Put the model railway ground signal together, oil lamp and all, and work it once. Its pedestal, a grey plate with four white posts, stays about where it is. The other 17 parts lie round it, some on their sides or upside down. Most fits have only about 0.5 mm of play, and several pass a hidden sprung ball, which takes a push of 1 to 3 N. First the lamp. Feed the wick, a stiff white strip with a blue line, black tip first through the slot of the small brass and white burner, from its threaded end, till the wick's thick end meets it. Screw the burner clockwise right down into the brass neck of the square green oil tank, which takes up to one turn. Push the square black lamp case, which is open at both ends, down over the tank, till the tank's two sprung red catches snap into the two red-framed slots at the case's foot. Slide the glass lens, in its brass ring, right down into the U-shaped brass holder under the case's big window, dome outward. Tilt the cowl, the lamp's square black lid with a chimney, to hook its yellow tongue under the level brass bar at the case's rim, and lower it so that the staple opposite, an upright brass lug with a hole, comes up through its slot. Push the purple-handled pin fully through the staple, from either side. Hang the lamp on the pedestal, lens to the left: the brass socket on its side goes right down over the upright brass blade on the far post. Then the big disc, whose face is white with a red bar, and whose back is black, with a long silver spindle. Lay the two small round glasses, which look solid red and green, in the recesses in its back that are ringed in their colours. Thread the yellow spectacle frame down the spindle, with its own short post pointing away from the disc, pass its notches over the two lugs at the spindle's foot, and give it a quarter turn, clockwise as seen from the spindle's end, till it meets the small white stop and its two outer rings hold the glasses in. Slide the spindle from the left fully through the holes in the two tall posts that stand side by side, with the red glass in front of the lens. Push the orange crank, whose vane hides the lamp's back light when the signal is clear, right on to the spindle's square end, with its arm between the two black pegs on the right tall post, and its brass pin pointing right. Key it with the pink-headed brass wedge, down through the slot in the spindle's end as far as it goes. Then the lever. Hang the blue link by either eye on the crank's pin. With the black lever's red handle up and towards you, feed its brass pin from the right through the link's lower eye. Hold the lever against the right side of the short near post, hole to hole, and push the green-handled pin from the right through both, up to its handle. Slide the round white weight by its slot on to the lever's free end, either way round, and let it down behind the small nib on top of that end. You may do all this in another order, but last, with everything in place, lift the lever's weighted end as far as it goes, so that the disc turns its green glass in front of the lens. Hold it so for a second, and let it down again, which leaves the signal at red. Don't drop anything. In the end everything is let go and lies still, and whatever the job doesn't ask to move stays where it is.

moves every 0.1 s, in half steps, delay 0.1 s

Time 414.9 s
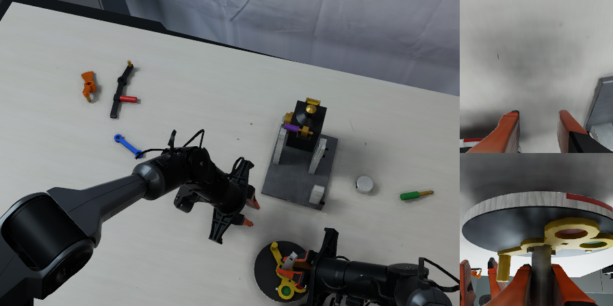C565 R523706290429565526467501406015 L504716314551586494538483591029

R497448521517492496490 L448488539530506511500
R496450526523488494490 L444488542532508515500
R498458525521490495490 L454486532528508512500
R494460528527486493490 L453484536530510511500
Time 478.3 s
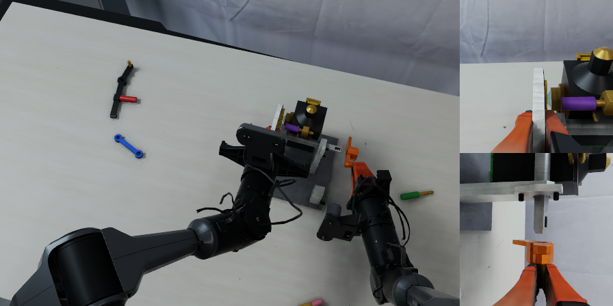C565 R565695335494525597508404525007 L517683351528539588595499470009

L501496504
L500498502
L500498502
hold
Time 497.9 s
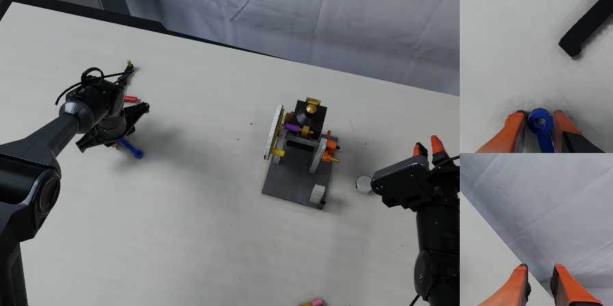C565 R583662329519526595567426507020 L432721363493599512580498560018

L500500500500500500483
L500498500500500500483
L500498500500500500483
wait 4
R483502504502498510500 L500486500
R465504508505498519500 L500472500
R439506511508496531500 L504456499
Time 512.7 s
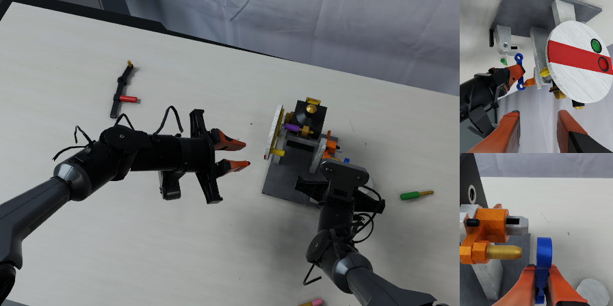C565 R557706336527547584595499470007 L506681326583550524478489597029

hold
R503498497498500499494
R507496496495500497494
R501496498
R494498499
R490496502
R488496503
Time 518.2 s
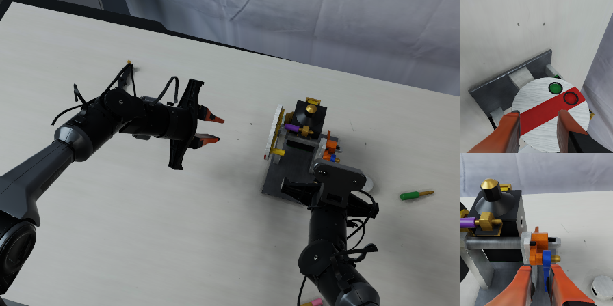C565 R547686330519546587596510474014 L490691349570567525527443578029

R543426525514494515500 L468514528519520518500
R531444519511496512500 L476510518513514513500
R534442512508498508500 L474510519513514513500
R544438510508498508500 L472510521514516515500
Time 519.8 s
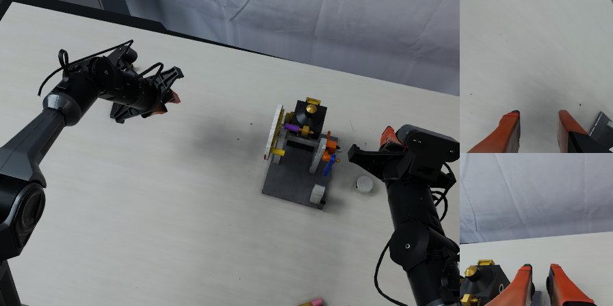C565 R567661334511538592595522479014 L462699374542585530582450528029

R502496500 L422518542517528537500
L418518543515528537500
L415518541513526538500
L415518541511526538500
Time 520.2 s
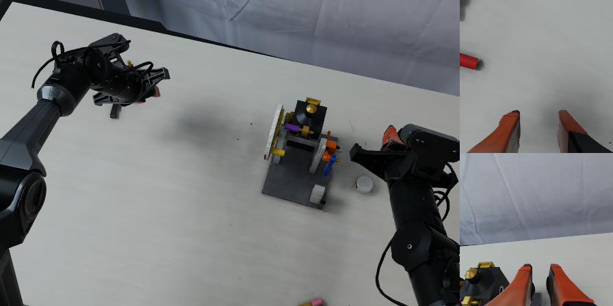C565 R567661334511537592595522479014 L450701383530590532593465511029

L439514527507518527500
L442514524506518525500
L442514524506518525500
L442512524506516525500
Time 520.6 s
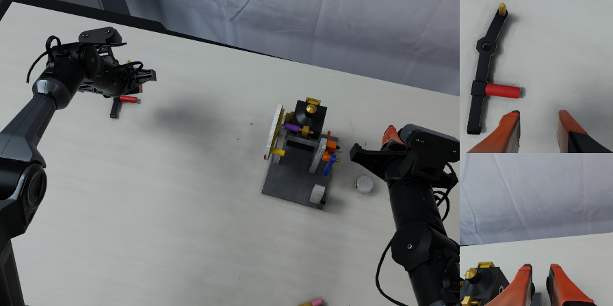C565 R567661334511537592595522479014 L440703389519592534598480498029

L448514523503514522500
L458516521502510518500
L467516516501508514500
L472514513500506510500
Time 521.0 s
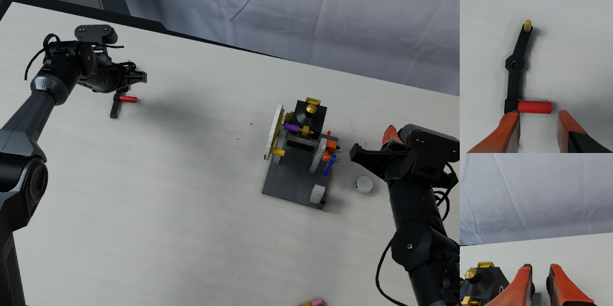C565 R567661334511537592595522479014 L435705392513593535599489492029

L476510512502506510500
L478508511502506508500
L478506511502504508500
L479506513504504507500
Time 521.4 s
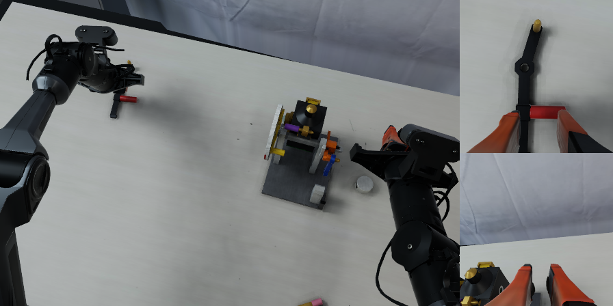C565 R567661334511537592595522479014 L433708394510593534599493489029

L478504511504504507500
L482502511503502505500
L486498510
L490494509
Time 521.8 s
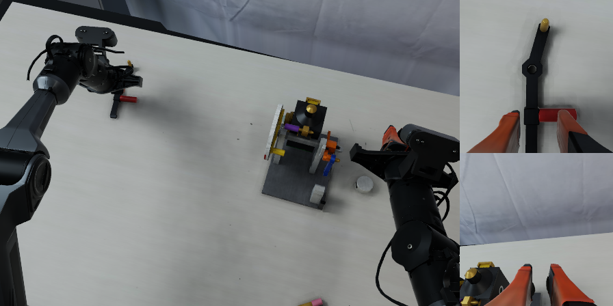C565 R567661334511537592595522479014 L432709394509594534599495488029

L489494507
L491494506
L493494506
L495496503
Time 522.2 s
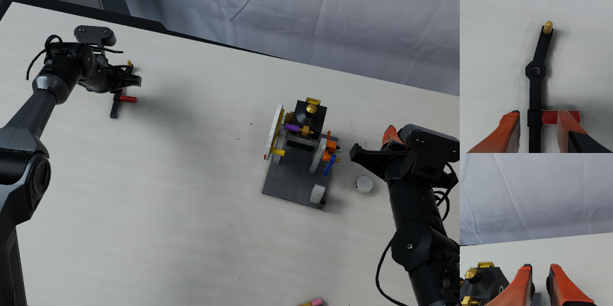C565 R567661334511537592595522479014 L431708395508593535599496488029

L499496502
hold
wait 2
L502516508
L503532514500502498500
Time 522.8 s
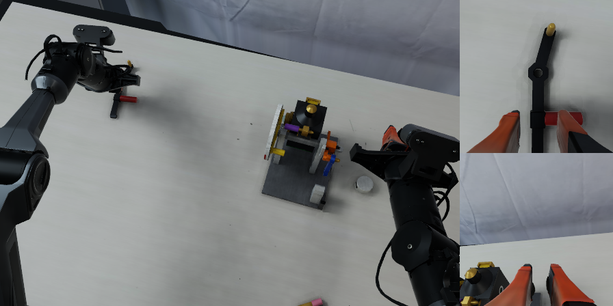C565 R567661334511537592595522479014 L431709396508593536599496488029

L503534514
L502536510
L504532509
L507528511
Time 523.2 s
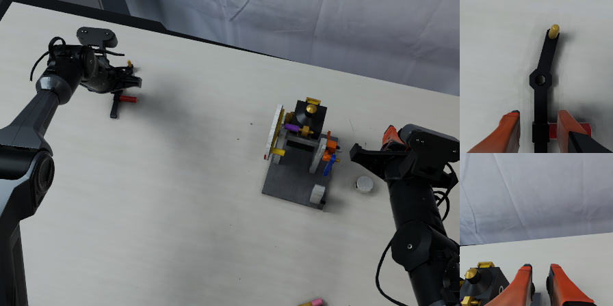C565 R567661334511537592595522479014 L431714398508593535599497486029

L506526509
L505518505
L505516503
L505516505
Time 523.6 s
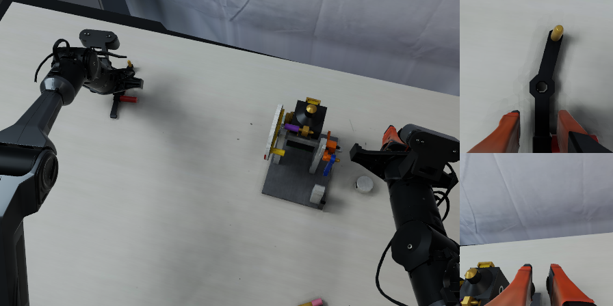C565 R567661334511537592595522479014 L431716399508593535599497486029

L507520504
L507518504
L507516502
L506512501
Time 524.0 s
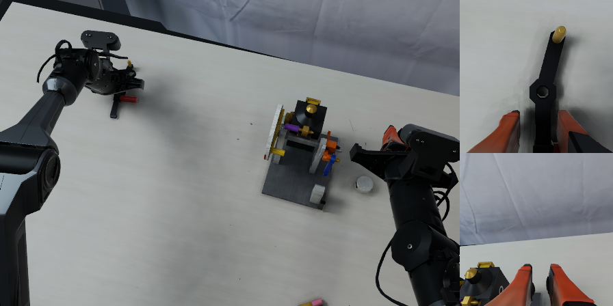C565 R567661334511537592595522479014 L431718400508593535599497487029

L506508499
L506506499
L506506499
L506506499
L506506499
L506506499
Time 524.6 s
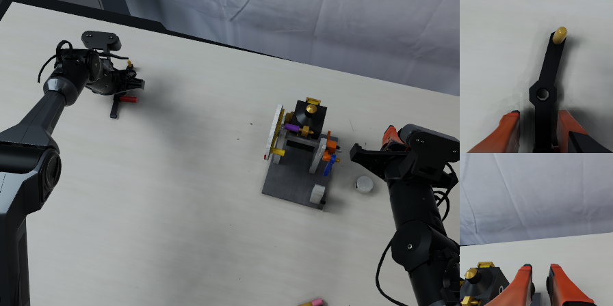C565 R567661334511537592595522479014 L431719400508593535599496487029

L504504499
hold
hold
L502500500500500500471
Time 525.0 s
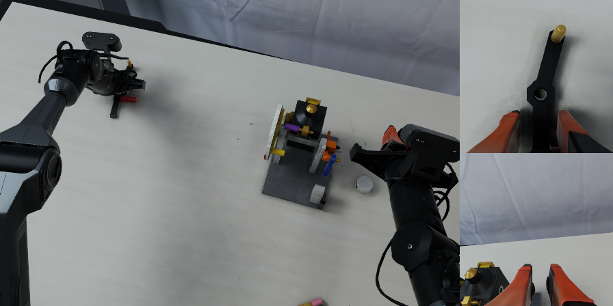C565 R567661334511537592595522479014 L431719400509593535599496487022

L502500500500500500471
L501500498500500500486
L500500498500500500489
L500500498500500500489
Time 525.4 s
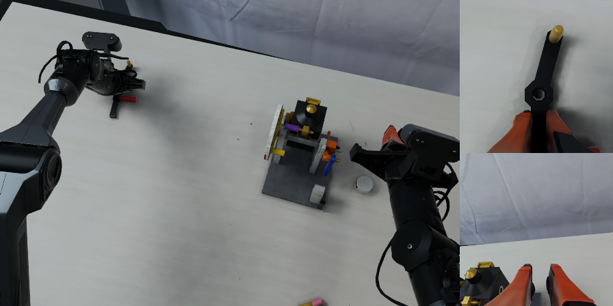C565 R567661334511537592595522479014 L431719400509593535599496487012

L500500498500500500489
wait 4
L500486500
L500472500
L500456498
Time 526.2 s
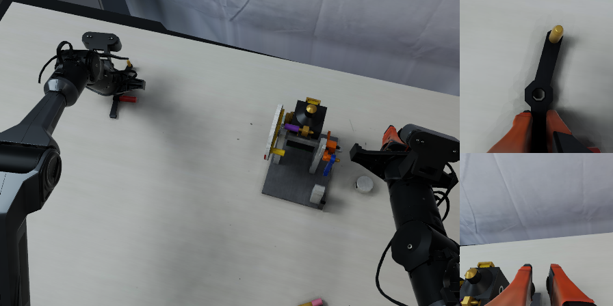C565 R567661334511537592595522479014 L431719400509593535599495487012

L500440500
L500422490502506500490
L499412480502510501490
L495434456501518504490
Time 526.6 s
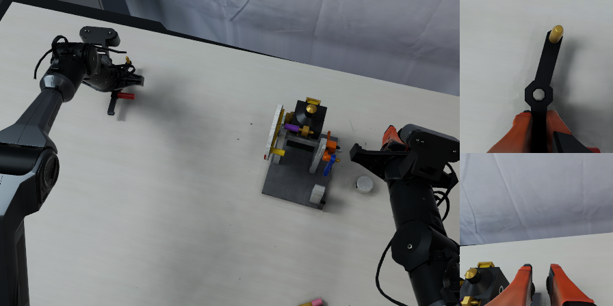C565 R567661334511537592595522479014 L432711399510593535599495485012

L491464436499522504490
L487496423497524505490
L486510427501522504490
L488508441503518503490
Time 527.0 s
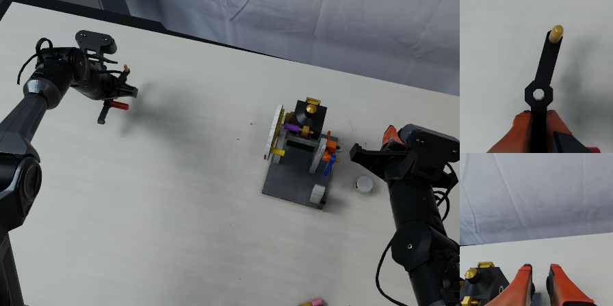C565 R567661334511537592595522479014 L431709386512595530596497472012

L491510461505514503490
L492510477505510503490
L494512485504506501490
L493508489504504501490
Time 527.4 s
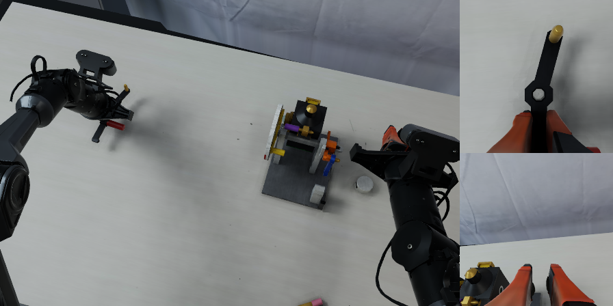C565 R567661334511537592595522479014 L431713379513595529594498466012

L494504491504504501490
L495500495
L495500497
L495500497
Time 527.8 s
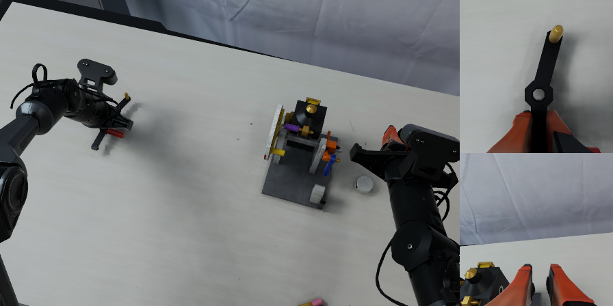C565 R567661334511537592595522479014 L430716377513595529593498464012

L495500497504502499490
L495498497
L496494501
L495490505
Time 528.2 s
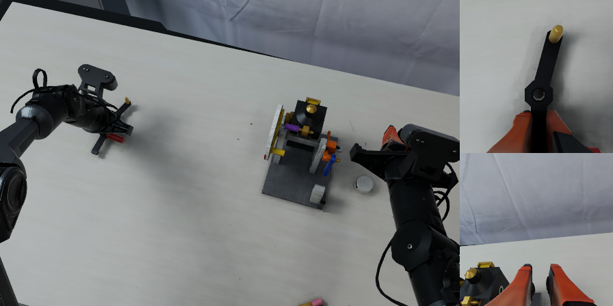C565 R567661334511537592595522479013 L430718375514595529593498463012

L496486507
L496486507
L498486507
L498488507
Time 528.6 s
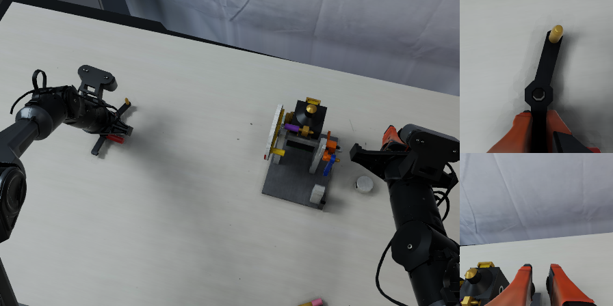C565 R567661334511537592595522479013 L430717375514595529593498463012

L497490505
L497492505
L499494504
L500496502
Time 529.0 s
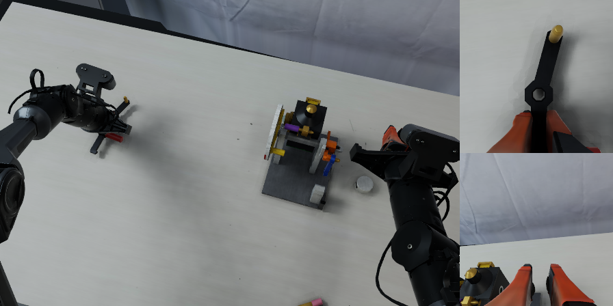C565 R567661334511537592595522479013 L430716376514594530593498463012

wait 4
L500504502
L500510500
L500512500
L500516500
L500520498
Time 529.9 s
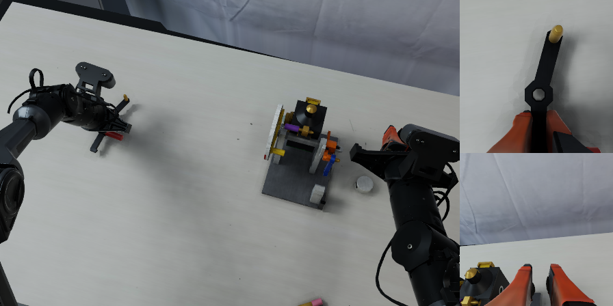C565 R567661334511537592595522479013 L430716377514594532593499463012

L499524496
L501526494
L500528492
L500530492
